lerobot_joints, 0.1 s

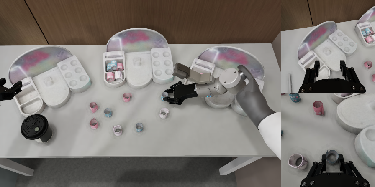R joints 64 39 -81 -59 42 7 54, 534 -124 27, 17 74 -65, 97 -23 0, 26. L joints 4 52 -24 -119 -59 64 -4, 479 368 230, 81 -17 -56, -21 -98 -1, 46. Camera 122 -23 833, 46 0 -89, -1 -100 -1
{"right_j1.pos": 64.5, "right_j2.pos": 39.4, "right_j3.pos": -81.2, "right_j4.pos": -59.0, "right_j5.pos": 42.2, "right_j6.pos": 6.7, "right_j7.pos": 53.6, "right_grip.pos": 36, "left_j1.pos": 4.0, "left_j2.pos": 51.7, "left_j3.pos": -24.2, "left_j4.pos": -118.7, "left_j5.pos": -59.0, "left_j6.pos": 64.4, "left_j7.pos": -3.7, "left_grip.pos": 63}

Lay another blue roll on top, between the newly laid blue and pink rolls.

{"right_j1.pos": 65.0, "right_j2.pos": 40.1, "right_j3.pos": -81.1, "right_j4.pos": -60.1, "right_j5.pos": 42.3, "right_j6.pos": 7.5, "right_j7.pos": 53.7, "right_grip.pos": 21, "left_j1.pos": 4.0, "left_j2.pos": 51.7, "left_j3.pos": -24.2, "left_j4.pos": -118.7, "left_j5.pos": -59.0, "left_j6.pos": 64.4, "left_j7.pos": -3.7, "left_grip.pos": 63}
